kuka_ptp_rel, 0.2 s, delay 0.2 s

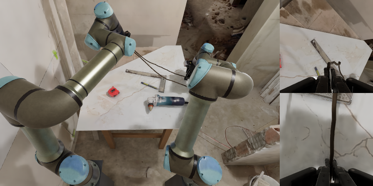R joints 70 -52 85 -119 -79 -290, 690 -357 909, 0 21 -98, 100 0 0, 6. L joints 63 -77 81 -119 -94 114, 664 100 1241, 35 -24 -91, 56 -72 41, 7. Camera -122 15 1898, 56 -1 -83, 0 -100 1

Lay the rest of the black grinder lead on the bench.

R: PTP_REL {A1 -1.16, A2 -4.17, A3 -1.44, A4 3.50, A5 1.08, A6 -0.30}
R: GRIP(0.0)
L: GRIP(0.0)
